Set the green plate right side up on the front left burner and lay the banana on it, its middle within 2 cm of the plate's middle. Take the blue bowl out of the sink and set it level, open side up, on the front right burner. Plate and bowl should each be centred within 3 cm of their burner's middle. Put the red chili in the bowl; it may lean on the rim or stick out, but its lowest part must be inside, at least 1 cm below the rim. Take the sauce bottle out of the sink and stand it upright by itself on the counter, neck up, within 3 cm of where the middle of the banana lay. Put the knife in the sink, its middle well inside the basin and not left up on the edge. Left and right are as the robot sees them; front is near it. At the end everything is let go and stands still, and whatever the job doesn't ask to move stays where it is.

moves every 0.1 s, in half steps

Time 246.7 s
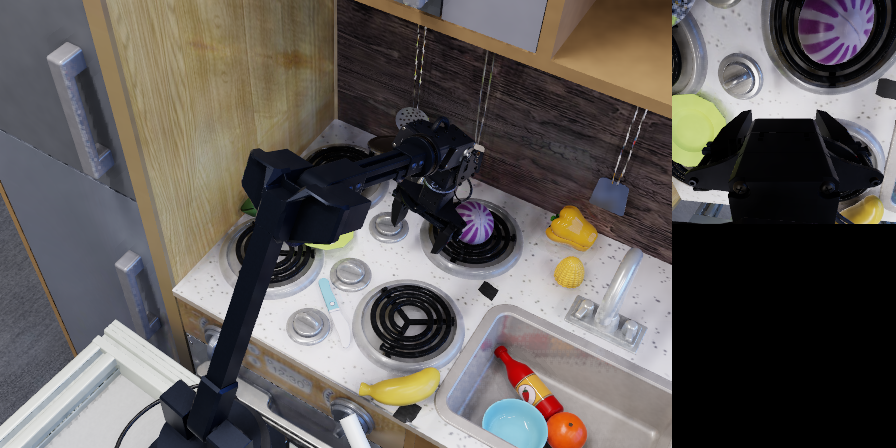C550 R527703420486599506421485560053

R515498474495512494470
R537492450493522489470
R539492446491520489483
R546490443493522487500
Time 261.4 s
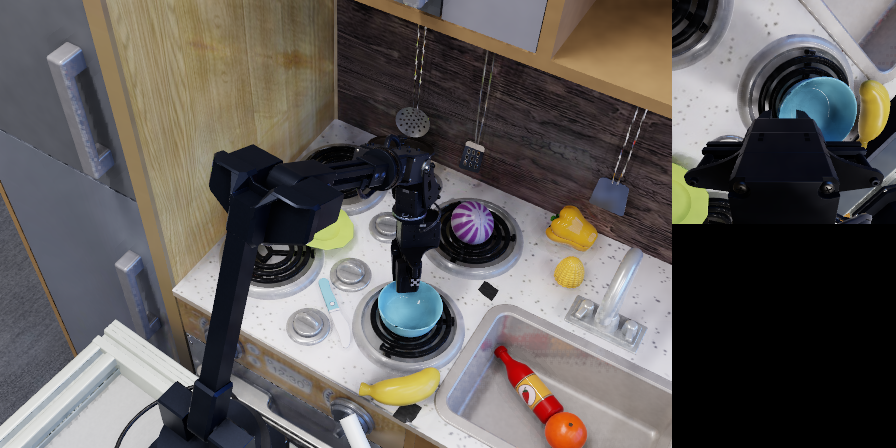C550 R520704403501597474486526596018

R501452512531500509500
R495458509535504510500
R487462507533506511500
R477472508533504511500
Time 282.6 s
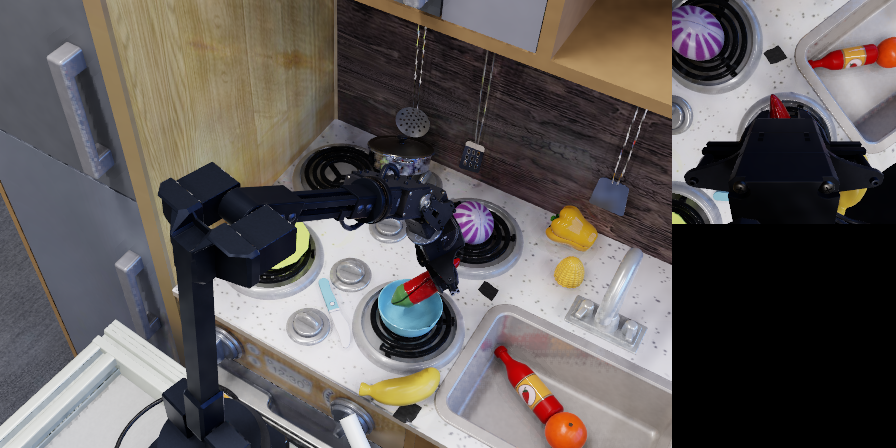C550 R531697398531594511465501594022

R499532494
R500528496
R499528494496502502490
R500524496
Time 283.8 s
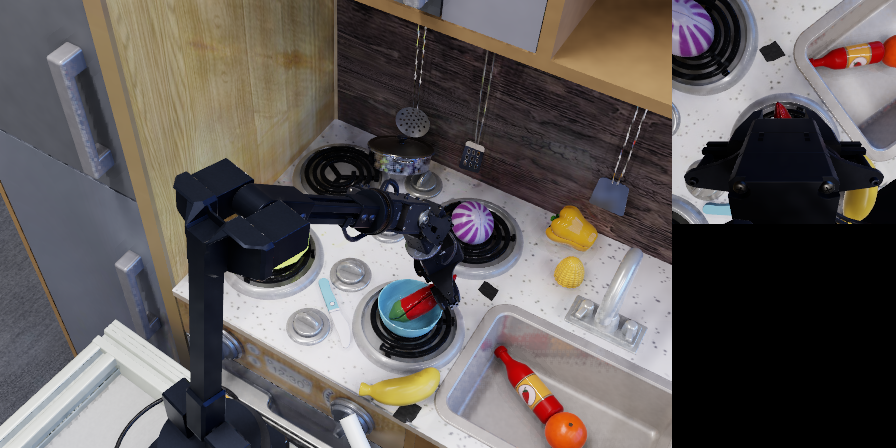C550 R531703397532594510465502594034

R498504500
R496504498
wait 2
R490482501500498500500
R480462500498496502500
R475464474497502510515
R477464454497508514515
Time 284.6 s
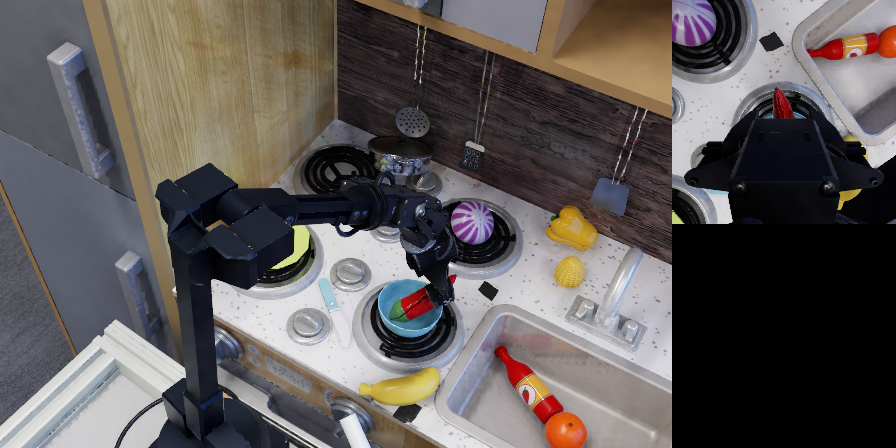C550 R528699395527596508465502594044

R477482436496510517508
R476496426496512519500
R477500434496510517500
R482508438496510517500
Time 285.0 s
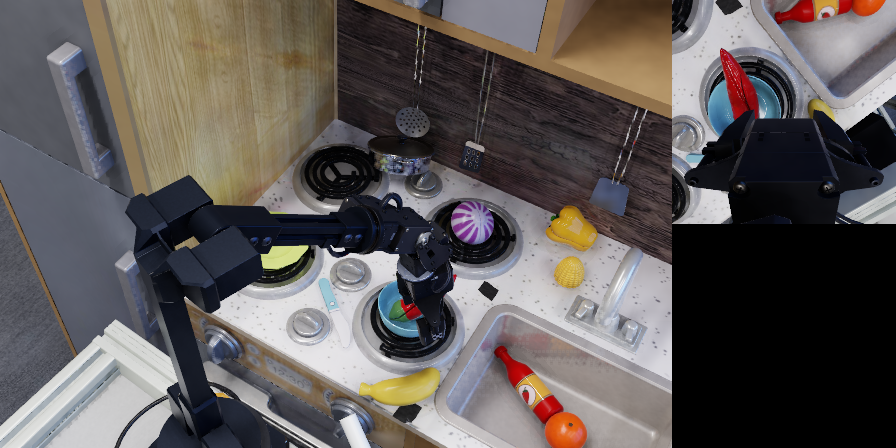C550 R524698382515599503470501596048

R480514438496510519500
R482516442496510517500
R488508461497508510500
R492514479499506506500
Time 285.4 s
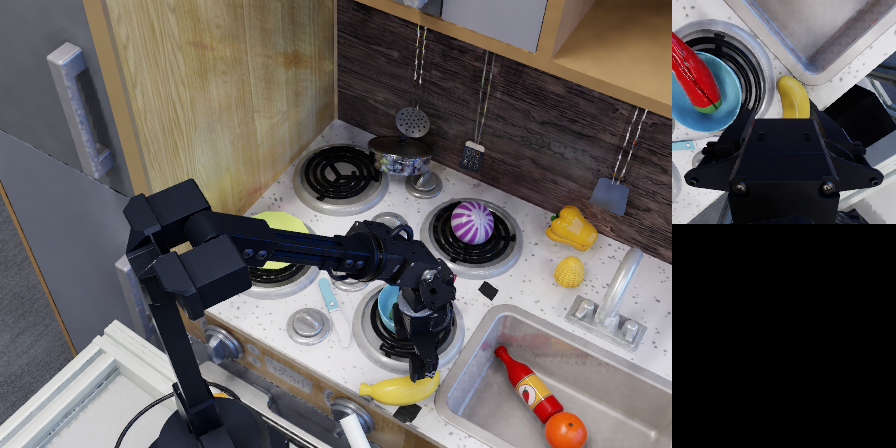C550 R521700373506600500475501597049

R494522484498502504500
R495526486499502506500
R497520490
R497520490500504504500
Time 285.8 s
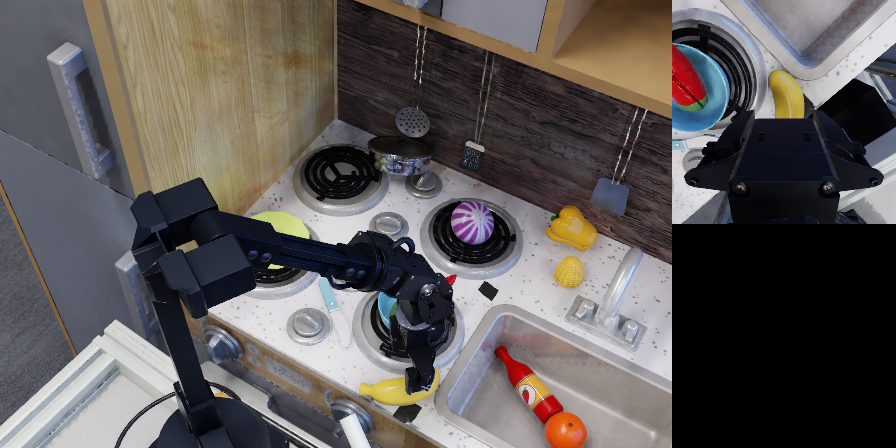C550 R520703371504600500476501597049

R497518492
R497518492498502504500
R497516492
R498508496
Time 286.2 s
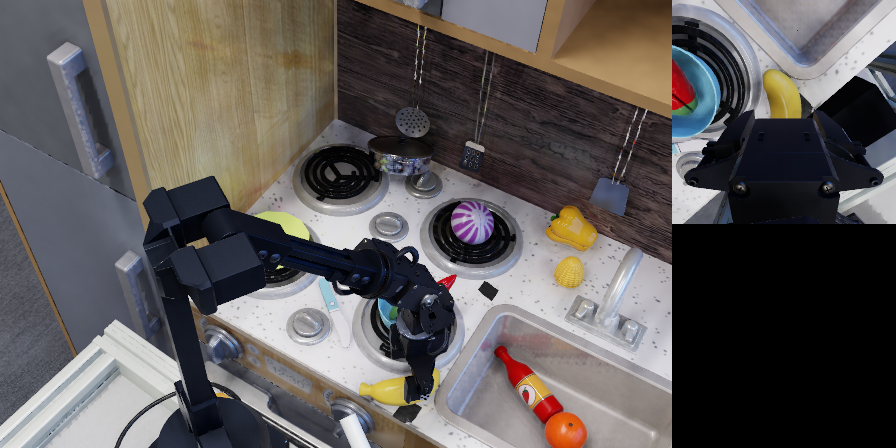C550 R520706369502600499478501597049

R500502498
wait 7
R496530500498498500500
R494560503
R490554503
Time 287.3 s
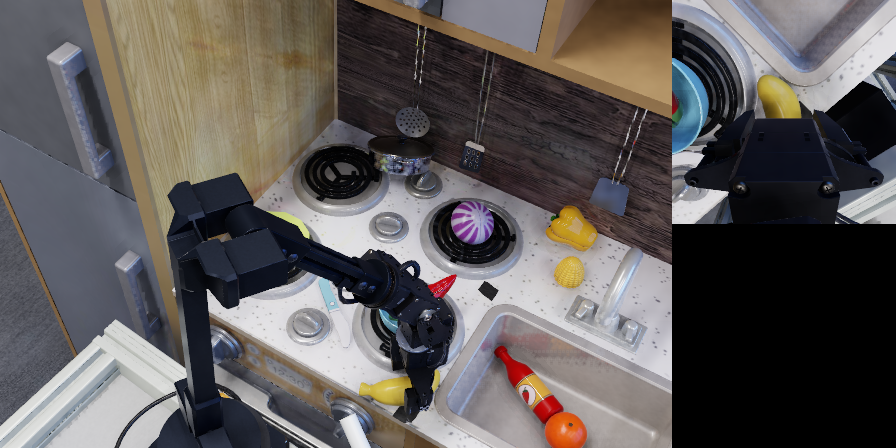C550 R520712369503600499478502598049

R492528501
R496514504
R498508504500498500460
R496504502500496500460
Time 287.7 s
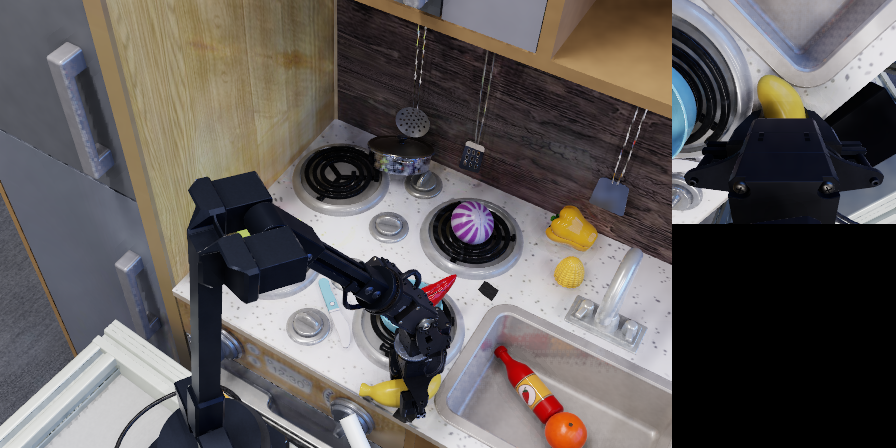C550 R520715369502600498478502598034

R498502504500498500465
R498502502500498500467
R496500502500498500468
R498500504502498500468
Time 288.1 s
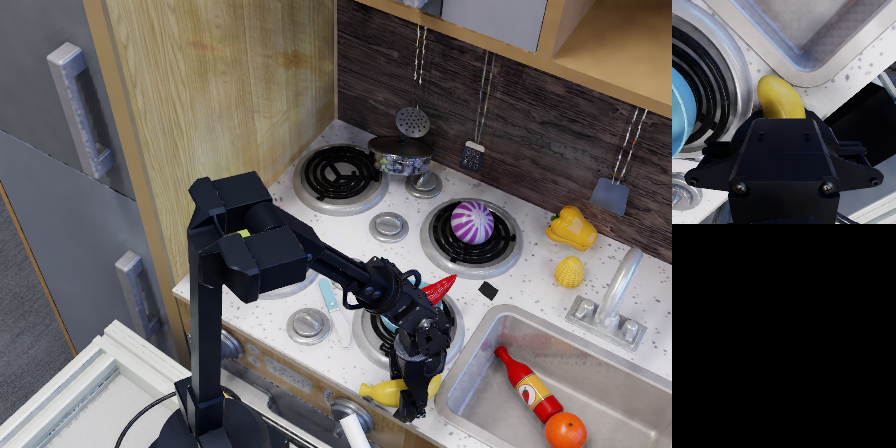C550 R520715369502600499477502597032

R502474504500498498490
R508450503
R510438501500500496490
R514434501501502492490
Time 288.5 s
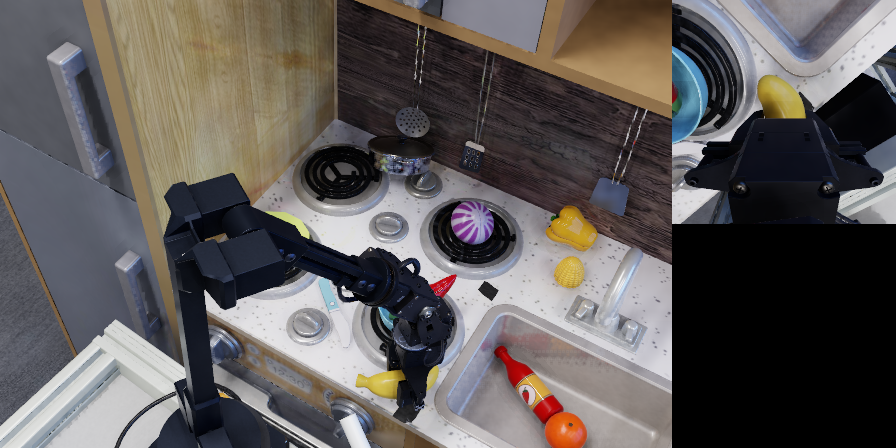C550 R519709369499600498477502597032

R508462501501500494490
R504488504
R502496502
R502496500
R502494502
R502494502
R502496500
R502496500
R504494502
R504494502
R502494502
R504494502
R504494502
R502494502
R502496502
R502496502
R502494502
R502494502
R502494502
R504494502
R504494502
R504494502
R502494502
R502496502
R502496502
R502494502
R502496502
R486472524500488498490
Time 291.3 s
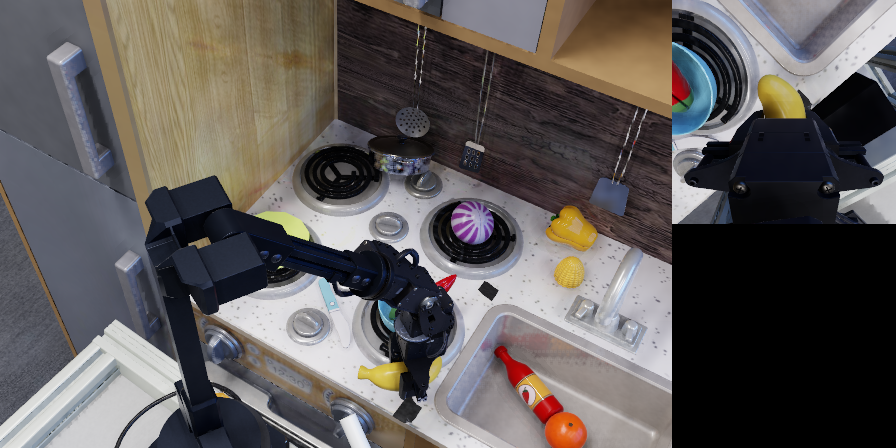C550 R519706369500600498477502597032

R470450545500478496490
R464454562501474494490
R463470566503474494490
R458480565502474496490
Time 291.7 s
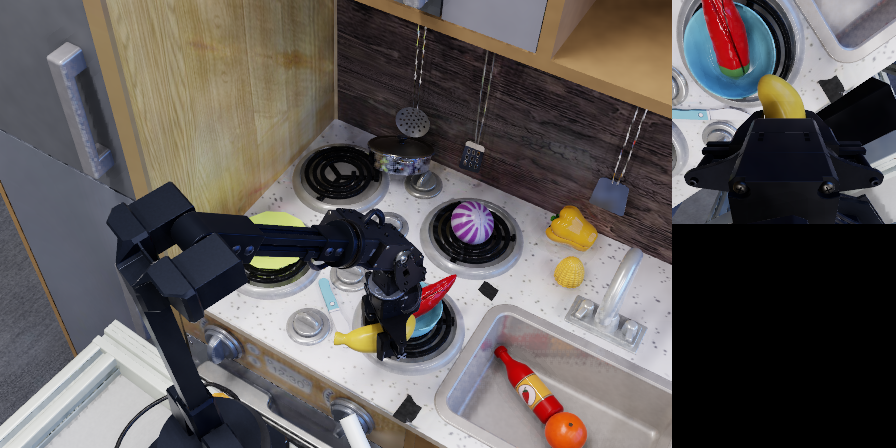C550 R512700379501600499464501593032

R470482545502482496490
R470488545500482498490
R463492556500480498490
R454496565500474498490
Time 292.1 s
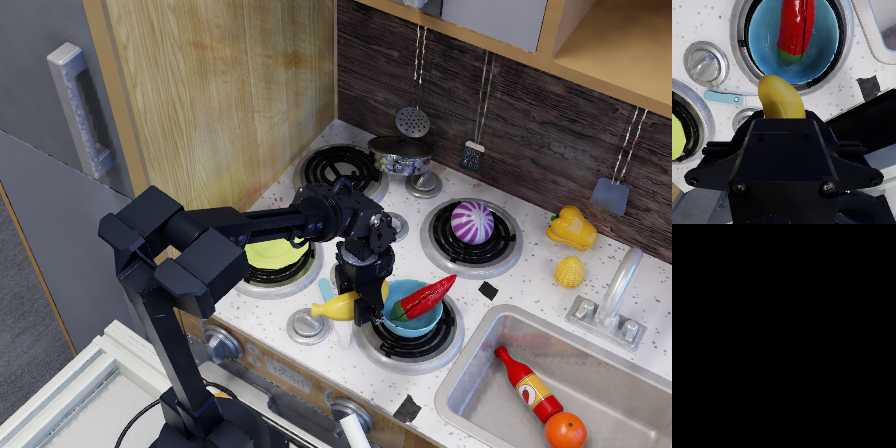C550 R505698389502600501453500588032

R468496545498480498490
R468500543498482498490
R463500554500480498490
R454500563500476498490
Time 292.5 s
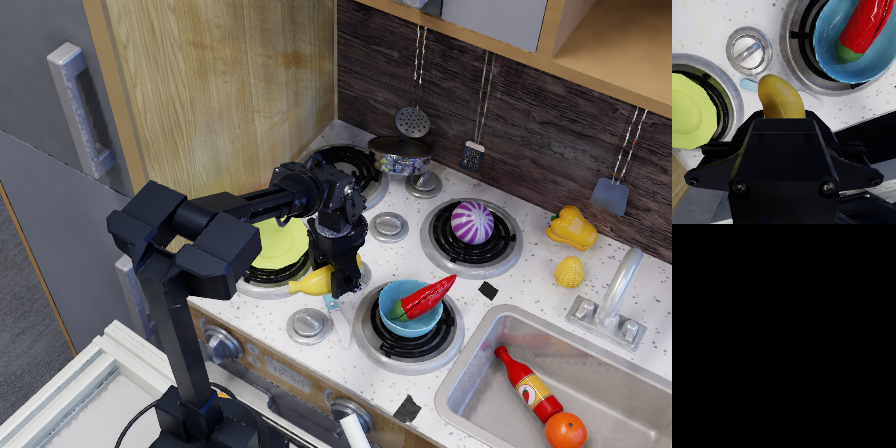C550 R498698399502600501443500582032

R468500545500482498490
R468502543500482498490
R461504554500480496490
R454506563500476496490
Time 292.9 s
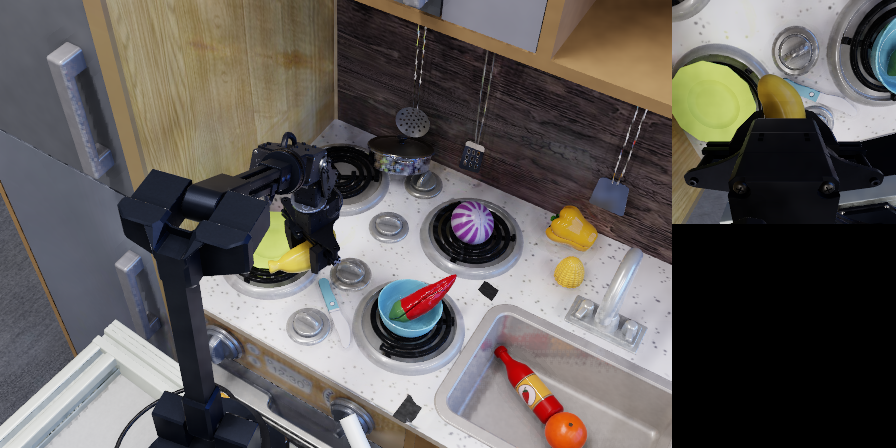C550 R492699407502600502435500576032

R466504546500482498490
R468506543502484498490
R465510550502482498490
R463510552502480498490
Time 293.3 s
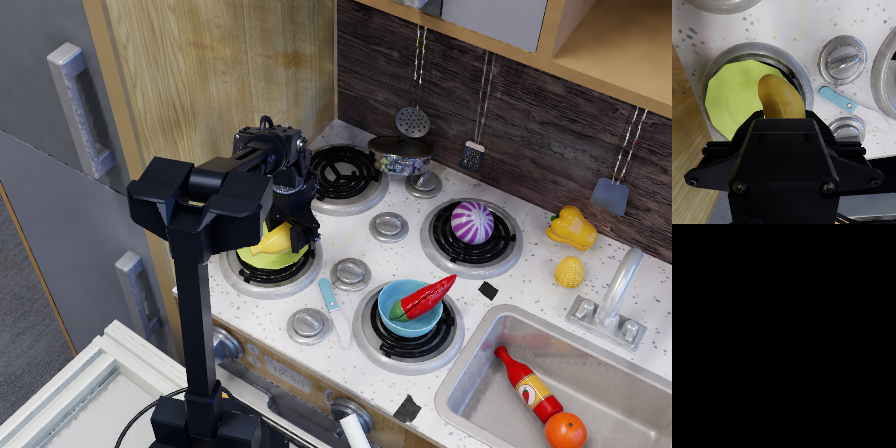C550 R485702417502600502426500567032

R470508543502484498490
R481514530504488496490
R488520519504490496490
R491520515504492498490
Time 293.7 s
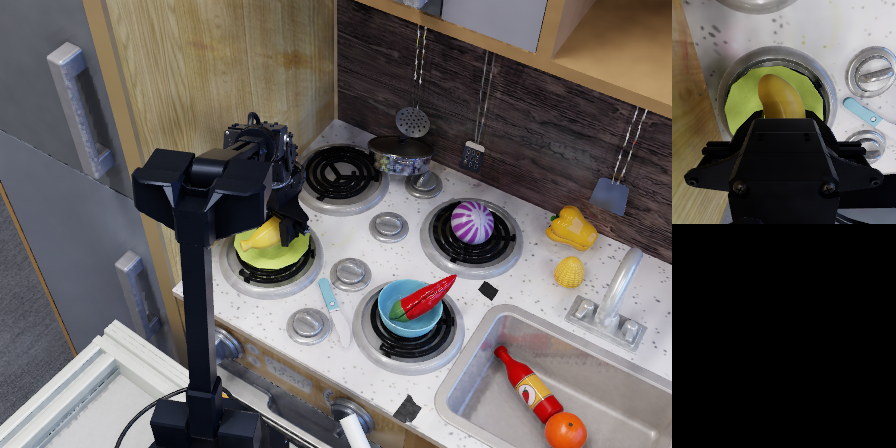C550 R482705422502600502422500562032

R491516515502492498490
R491512513502492498490
R493510513504494498490
R495508509502494498490
